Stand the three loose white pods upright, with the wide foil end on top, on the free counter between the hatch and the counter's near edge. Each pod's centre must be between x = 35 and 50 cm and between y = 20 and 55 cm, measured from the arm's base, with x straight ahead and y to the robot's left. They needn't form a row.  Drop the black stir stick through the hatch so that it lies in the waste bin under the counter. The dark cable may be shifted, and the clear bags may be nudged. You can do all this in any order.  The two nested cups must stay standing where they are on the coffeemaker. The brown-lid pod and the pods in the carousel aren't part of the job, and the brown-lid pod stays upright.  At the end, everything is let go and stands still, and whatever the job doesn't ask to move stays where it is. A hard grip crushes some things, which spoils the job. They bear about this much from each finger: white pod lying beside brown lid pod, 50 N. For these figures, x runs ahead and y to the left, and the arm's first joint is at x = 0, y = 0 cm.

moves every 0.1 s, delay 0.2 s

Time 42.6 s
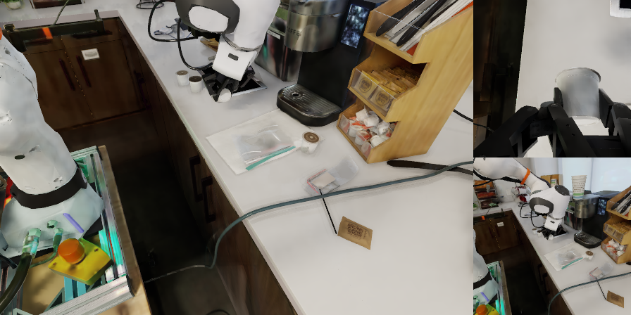C543 R490598418472585544586501551037e414478354

R472516571527487517490
R478523563524489515490
R485526550518492511490
R489526540515494508490
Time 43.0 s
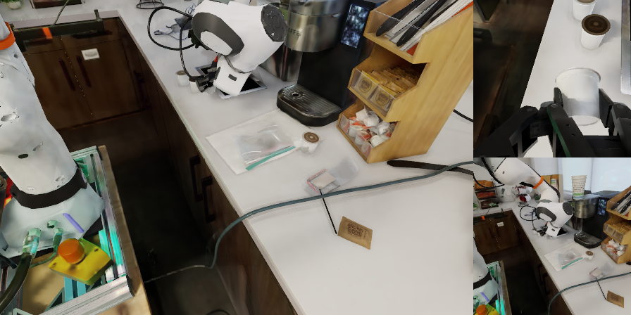C543 R478603439452565559578503562037e427482363

R493519530512496505490
R495511525510497504490
R497502520508498502490
R498496518508499502490
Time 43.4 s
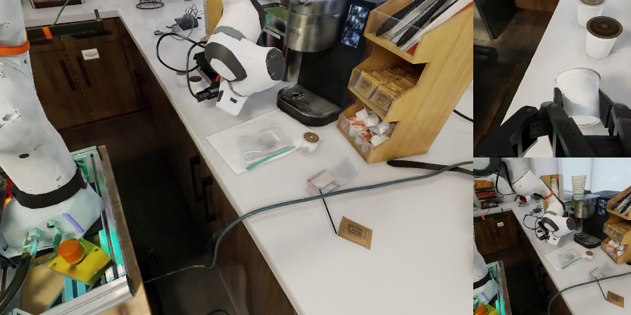C543 R474616447443555561575503566037e439489372

R498491516507499501490
R498489515507500501490
R497490513506500500490
R497491512506500500490
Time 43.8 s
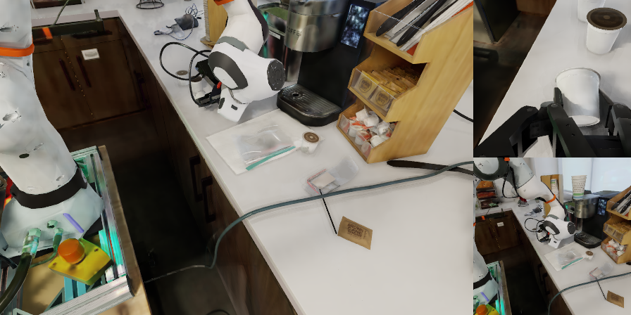C543 R474620449442554561574503567037e443492375

R496493512506499500490
R496494512506499500490
R496494512505499500490
R497494511505500501490
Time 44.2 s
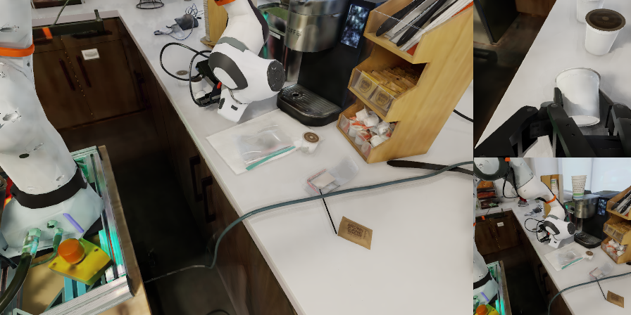C543 R474620449442553562574503567037e443492375

R497494511505500501490
R497494510505500500490
R497494510504500500490
R497494510504499500490
R497494510504500500540
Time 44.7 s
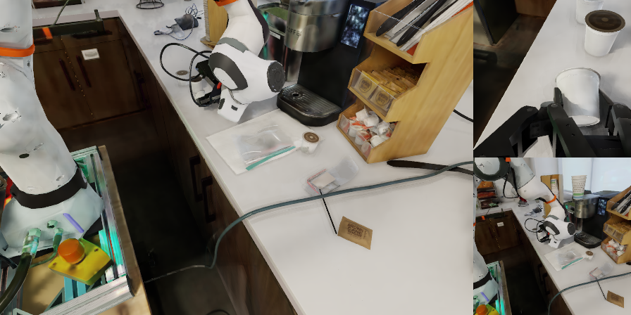C543 R474620450442552562574503567037e444493375

R498494508504500500540
R499494506503500500540
R501494503502500500537
R502493501502500500528
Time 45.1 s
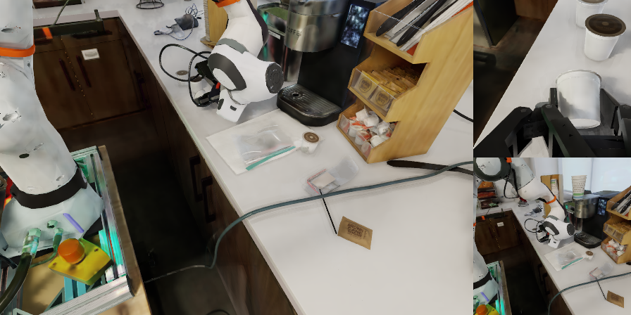C543 R473621452442551563574501567050e444493376

R501494500501500500519
R500495499501500501510
R499496499
R498496499
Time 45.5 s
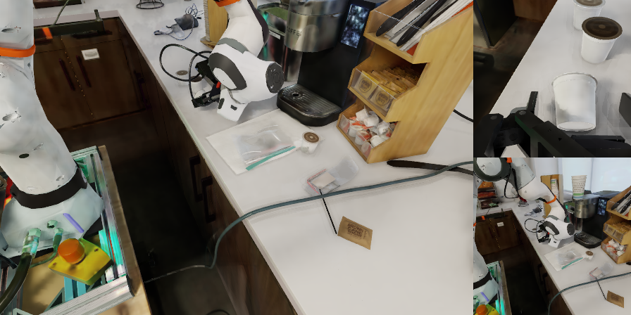C543 R473620453442550564574500567082e444493376

R499497499
R499498499
R499498499
hold
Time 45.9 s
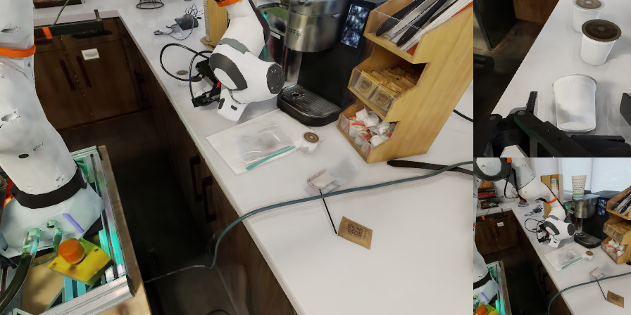C543 R473619452441549564574500567083e444493375

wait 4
R498501499
R498501499
R498501499
R498501499
R498501499
hold
hold
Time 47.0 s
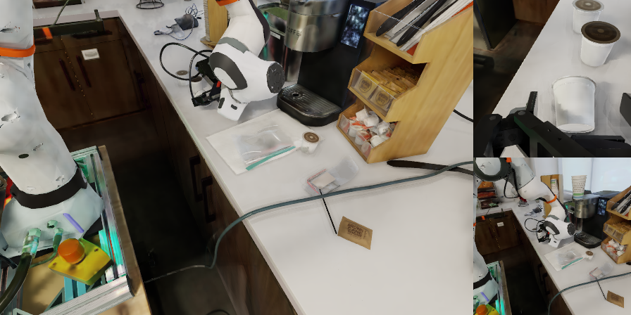C543 R473619452441549564574500568083e444493375

hold
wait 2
R501500499496500497500
R501500499493500494500
R501500498487500488500
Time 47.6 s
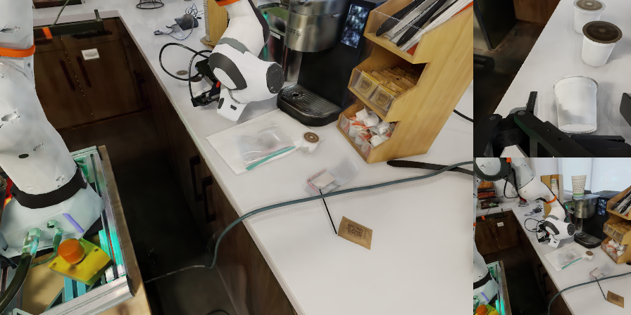C543 R473619452441549564574500567083e444493375

R500500499481500484500
R498498499475500478500
R498497498471500474500
R498496497469501472500
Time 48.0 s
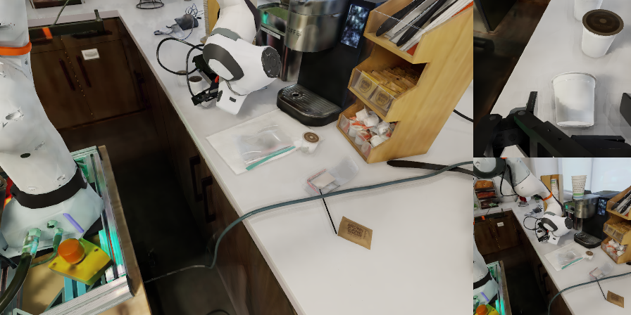C543 R474620452447563557574501567083e438490374

R498495496469501472500
R499497496472501473500
R501499496474501475500
R502502496476501477500
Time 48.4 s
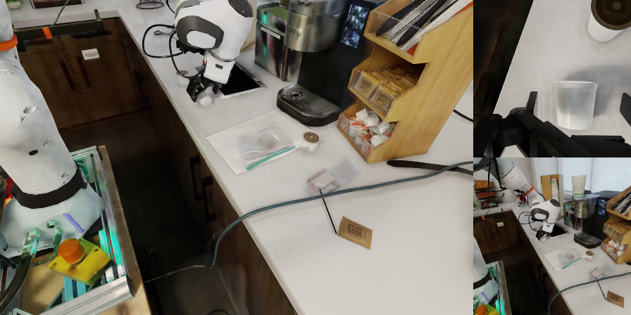C543 R474619451468589532574502567083e426484373

R503503496477501479500
R504504497478501480500
R505504498479501480500
R506504499479501481500
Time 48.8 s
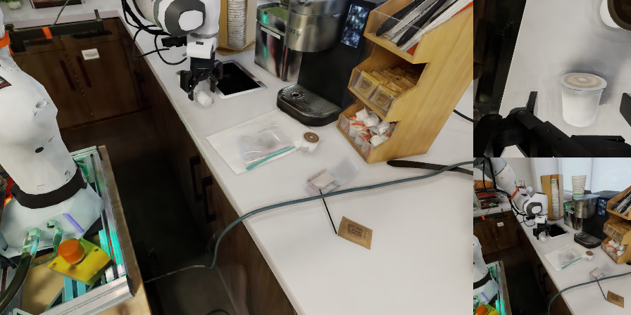C543 R473619450492599506575502567083e420482372

R507504500479501483500
R509505502481500485500
R510507504482500487500
R510509505485500490500
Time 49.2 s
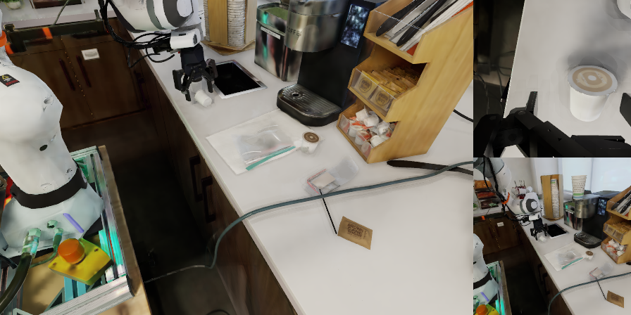C543 R472618447513598487575499566083e418482374

R510509506488500492500
R510510506490499494500
R510509506492499496500
R509508506494499498500
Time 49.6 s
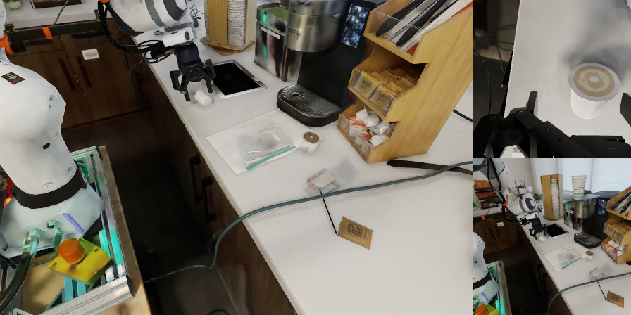C543 R473619447523594475576499565083e418484379

R508507506495499499500
R507506506496499499460
R506505505497498499460
R506505505497498499460
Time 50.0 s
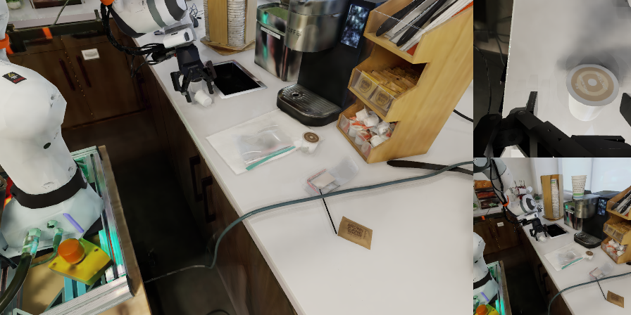C543 R473620447525592471576499564081e419485381

R504505505497498500460
R503504504498499500460
R502503503499499500460
R501501501500499500460
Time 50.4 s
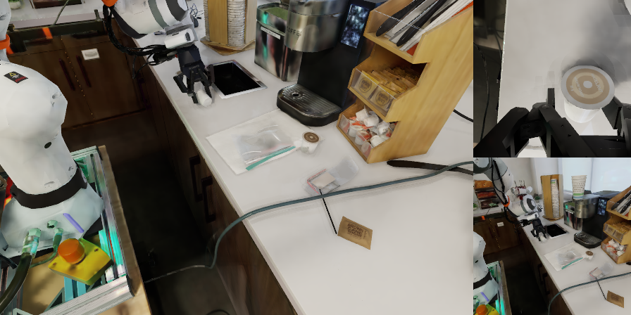C543 R474621448527591470576500565045e419486383

R500501499500499501463
R499501498500500501463
R499501498500500501463
R499501498
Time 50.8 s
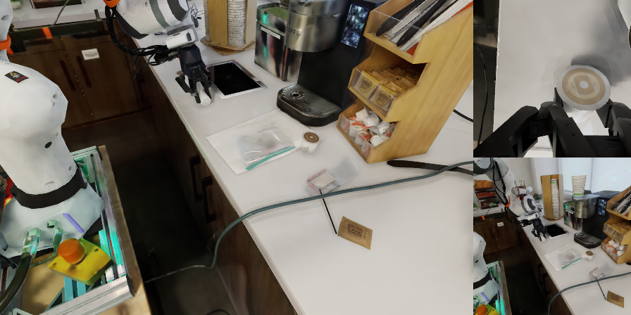C543 R475621449527591469576500565036e420486384

R499501498
R499496498502500503490
R498492499504500504490
R497488500509500508490
R496485502513500510490
R495482503519500513490
R493481502522500515490
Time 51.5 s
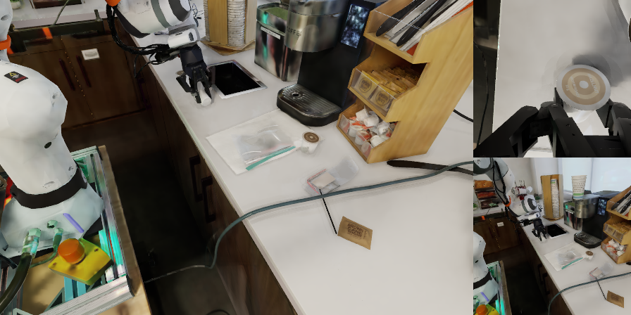C543 R475621449523593471575502566036e420486383

R491482501525500518490
R490484501526500519490
R491486501528500519490
R491488502528501518490
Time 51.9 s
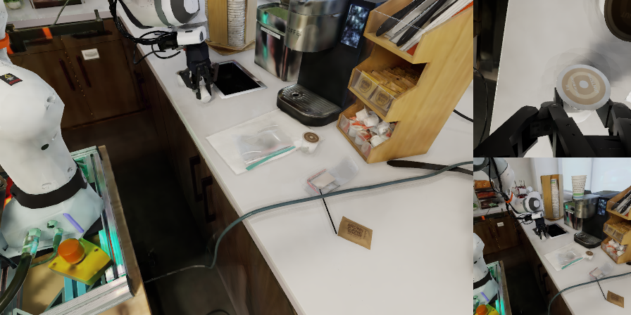C543 R475618451506599489575503566036e420484377

R492489502528501518490
R493490503528501519490
R494490504529501520490
R494491504530501521490
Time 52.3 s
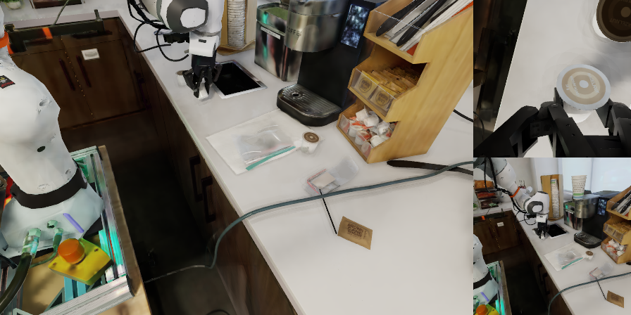C543 R472617453482597515574503567036e421482373

R494494504528501521490
R496497505527501520490
R498500507523501518490
R501502509520501516490
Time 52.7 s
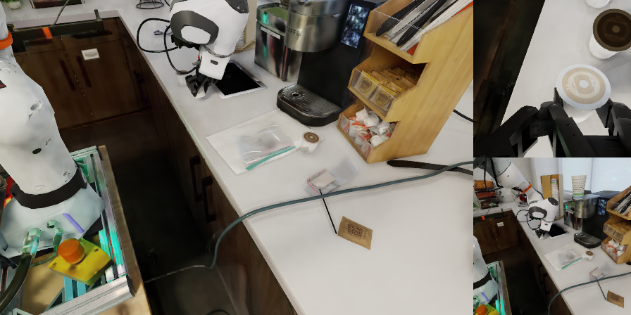C543 R470615453462583541574501568036e424483372

R502503509516501513490
R503503509513501511490
R503503508510501508490
R504502507508501507490
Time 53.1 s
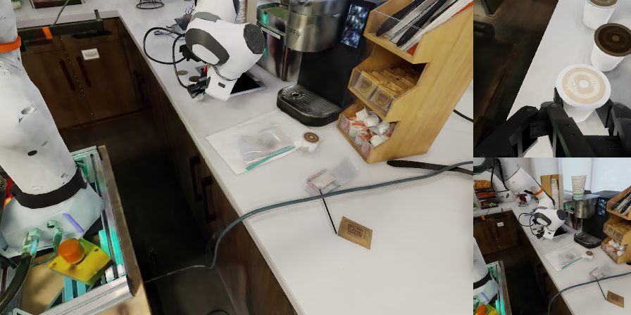C543 R468617454449566555573500568036e431486374

R504500506506502505490
R504499505504502505490
R504499505503502504490
R503498504503502504490
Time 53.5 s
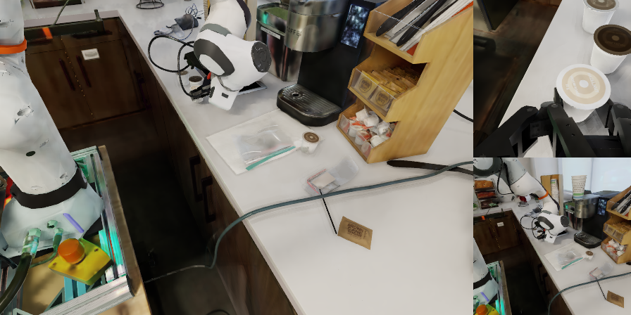C543 R468619455445559558573500569036e436489376

R503499504503502503490
R503500503503503503490
R504499503503503503490
R504497503502503503490
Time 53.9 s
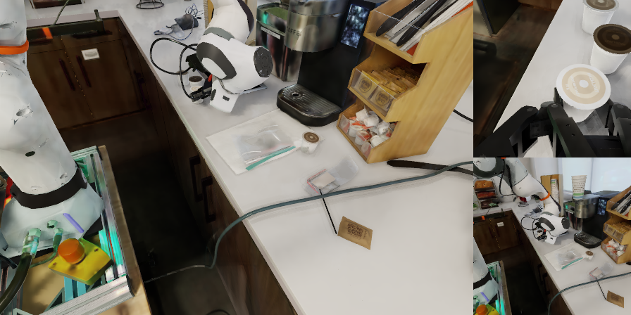C543 R468620455444557559572500569036e438490377

R504497502502502502490
R503497502501502502490
R503497502501502502490
R502497502
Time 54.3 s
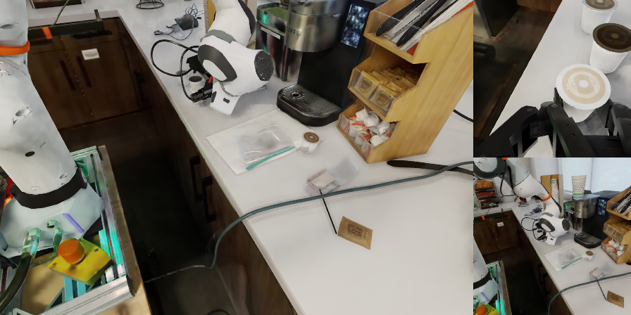C543 R468620455443556560573499569036e439491378

R502497502501502501540
R501498502500501501540
R499499501500500501540
R499499501500500500537
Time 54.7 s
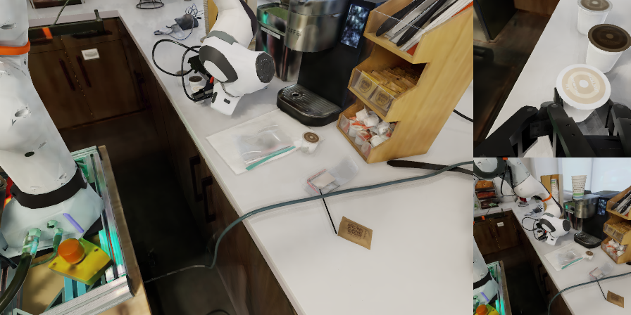C543 R469620455444555562574500568041e439491377

R499500501499500500528
R499500501499500500519
R500500500499500500510
hold
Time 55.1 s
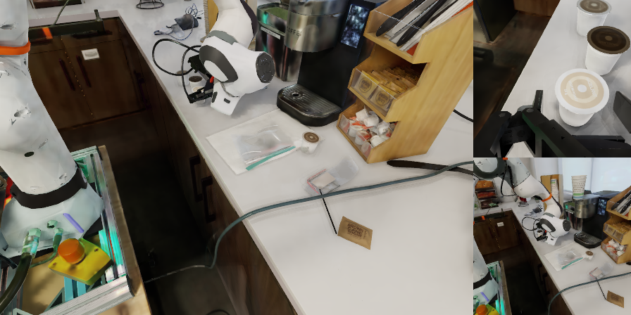C543 R469619456443554562574500568077e439491377

hold
hold
hold
hold
